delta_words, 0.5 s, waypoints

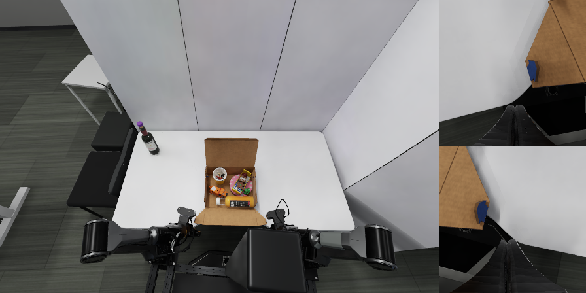R 237 971 179, -7 95 31, 98 0 20, 0. L -157 970 181, 9 95 29, 96 -1 -26, 0. Camera 1022, -1 84 55, 100 1 0

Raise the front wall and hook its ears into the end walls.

R right 2 down 3 near 3 tipaway 1 L left 6 down 2 away 1 tipaway 2
